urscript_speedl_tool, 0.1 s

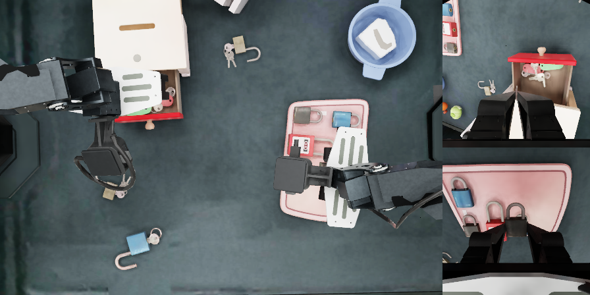R 178 796 -59, -12 99 3, -11 1 -99, 30. L -118 723 69, 35 94 4, -94 35 -4, 1. Camera 869, 0 100 -2, 100 0 0

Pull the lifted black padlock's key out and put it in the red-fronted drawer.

speedl(in_tool([0.035, 0.002, 0.085, -0.01, 0.17, 0.01]), a=5) # right
rq_move(255) # right
speedl(in_tool([-0.024, 0.090, 0.118, -0.12, 0.04, -0.03]), a=5) # left
rq_move(255) # left
